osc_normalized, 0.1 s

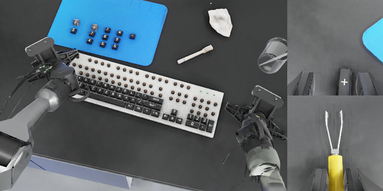R 487 -275 42, 56 -19 -81, -30 -95 2, 13. L 530 347 42, 52 57 -63, 72 -70 -4, 37. Camera 114 -38 990, 36 8 -93, 21 -98 0

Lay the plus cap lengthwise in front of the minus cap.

[0.000, 0.000, 0.000, 0.000, 0.000, 0.000, 1.00, 0.022, 0.000, -0.029, -0.003, -0.006, -0.034, 0.26]
